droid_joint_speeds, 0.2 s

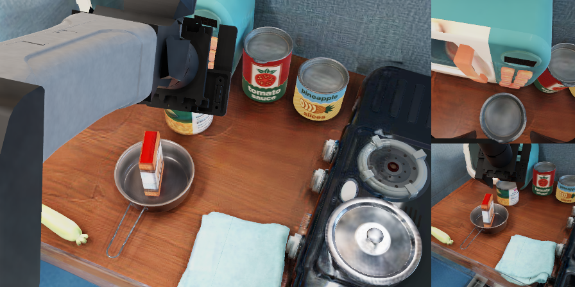R joints 7 92 59 -16 -3 -4, 390 53 63, 64 13 -76, 20 -98 1, 74. Camera 7 -145 579, 54 22 -81, 37 -93 0

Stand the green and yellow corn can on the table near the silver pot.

[0.00, 0.20, 0.04, 0.16, 0.00, 0.01, 0.00]
